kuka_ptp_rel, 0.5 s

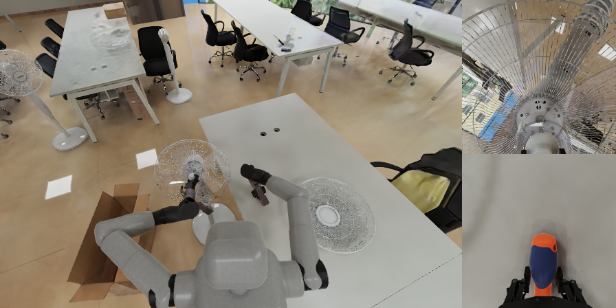R joints 84 11 -121 -45 -29 -63 50, 517 -200 21, -3 -26 -97, -23 94 -24, 35. L joints -94 51 121 -112 47 44 -42, 563 199 207, 91 2 -42, -27 79 -55, 46. Camera -107 5 1189, 65 -3 -76, -9 -100 -3

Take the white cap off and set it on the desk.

R: PTP_REL {A1 -0.23, A2 -0.49, A3 0.06, A4 1.01, A5 -0.51, A6 -0.88, A7 -0.51}
R: GRIP(47.7)
L: PTP_REL {A1 -0.06, A2 -0.02, A3 0.00, A4 0.01, A5 0.03, A6 0.01, A7 -0.05}
L: GRIP(22.1)
